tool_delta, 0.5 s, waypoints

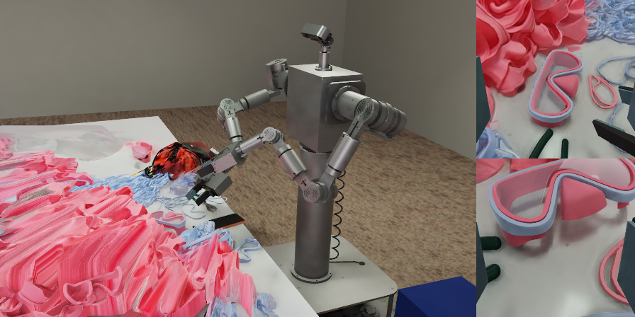R -175 787 1689, -67 51 -54, -62 1 78, 57. L -124 625 1596, -84 53 16, 19 1 98, 59. Camera 883, 0 34 94, 100 0 0

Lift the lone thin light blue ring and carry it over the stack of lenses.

R422551385490492506510 L502501499500500501501
